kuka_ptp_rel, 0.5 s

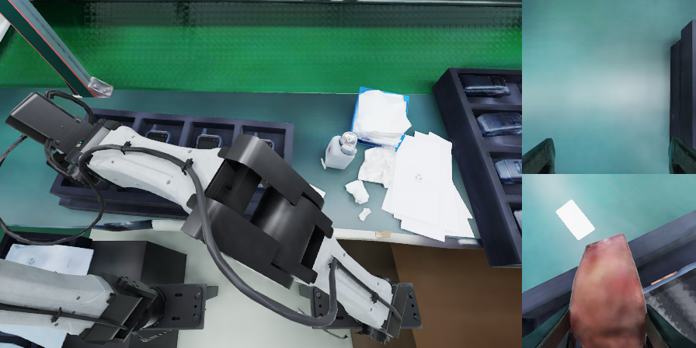R joints 64 136 113 -20 0 7, 283 362 98, 33 67 -67, 85 -51 -9, 43. L joints 58 111 110 -74 26 57, 285 526 200, 49 -3 -87, -5 -100 0, 73. Camera 47 -3 546, 40 -1 -92, 0 -100 1

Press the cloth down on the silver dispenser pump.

R: PTP_REL {A1 0.55, A2 -0.99, A3 -0.43, A4 1.11, A5 2.06, A6 0.50}
R: GRIP(0.0)
L: GRIP(71.9)
